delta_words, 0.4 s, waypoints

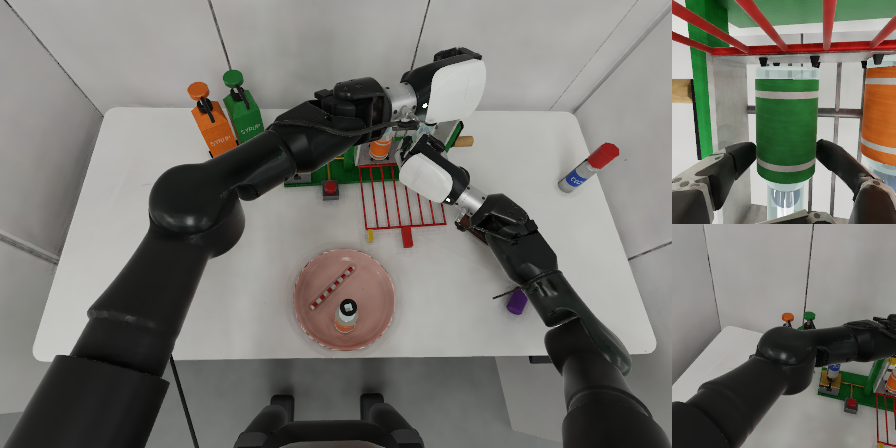R 193 596 447, 13 12 98, -99 -1 13, 41, tips 5 118 185, 6 182 179, 0 118 110, -25 125 117, -49 124 113. L 188 463 469, 7 50 86, 100 0 -9, 21, tips 3 131 187, 4 169 184, 10 119 114, 34 124 118, 58 125 113. Camera 717, 3 92 40, 100 -3 0

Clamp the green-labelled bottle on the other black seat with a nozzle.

R left 2 up 3 away 17 tipaway 1 close 41t500499500i500500500 L left 2 up 4 away 1 tipaway 0 close 12t500500500m500500500
